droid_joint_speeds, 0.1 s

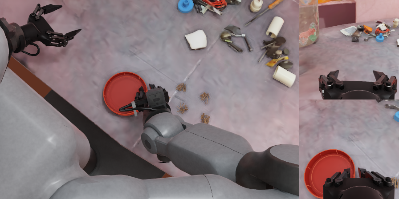R joints 18 45 -117 116 75 1 27, 300 -71 31, 30 47 -83, 84 -54 0, 22. L joints 112 -73 -30 -124 -7 17 0, 296 206 110, 81 -14 -56, -18 -98 -1, 88. Camera 104 -256 1250, 14 12 -98, 66 -75 0

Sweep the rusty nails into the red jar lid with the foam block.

[0.45, -0.01, 0.06, -0.02, 0.34, -0.43, -0.42, 0.53, -0.03, 0.67, 0.22, 0.13, 0.20, -0.25, 0.70, 0.17]
